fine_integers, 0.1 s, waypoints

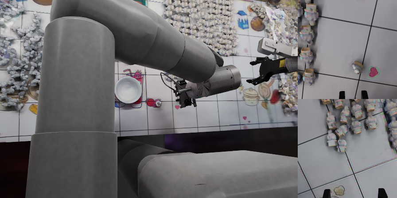R 331 -402 103, 6 16 -99, 94 -34 0, 68. L 247 -101 63, 3 -10 -99, -98 -21 -1, 24. Camera 146 212 699, 13 -30 -94, -5 -95 30
33065,-40219,10303,-24897,-17451,-2138,6842,24681,-10105,6250,23932,-19394,1264,2367

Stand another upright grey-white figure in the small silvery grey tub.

33021,-40156,10344,-24884,-17487,-2129,6986,24662,-12135,6299,23222,-20166,1252,2398
